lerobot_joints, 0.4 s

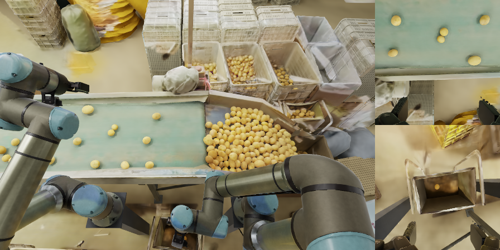R joints 170 -94 148 -145 -90 95, -77 -26 88, 0 0 -100, 27 96 0, 71. L joints 72 -127 112 -105 -81 -14, 374 399 508, 51 0 -86, 2 100 1, 88. Camera -177 -37 1145, 52 -1 -85, 0 -100 1
{"right_j1.pos": 169.6, "right_j2.pos": -93.8, "right_j3.pos": 148.5, "right_j4.pos": -144.6, "right_j5.pos": -90.2, "right_j6.pos": 95.3, "right_grip.pos": 81, "left_j1.pos": 72.0, "left_j2.pos": -127.4, "left_j3.pos": 112.3, "left_j4.pos": -104.6, "left_j5.pos": -81.5, "left_j6.pos": -14.1, "left_grip.pos": 100}

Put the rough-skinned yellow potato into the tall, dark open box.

{"right_j1.pos": 163.8, "right_j2.pos": -87.2, "right_j3.pos": 139.4, "right_j4.pos": -142.2, "right_j5.pos": -90.3, "right_j6.pos": 91.8, "right_grip.pos": 81, "left_j1.pos": 72.0, "left_j2.pos": -127.4, "left_j3.pos": 112.3, "left_j4.pos": -104.6, "left_j5.pos": -81.5, "left_j6.pos": -14.1, "left_grip.pos": 100}
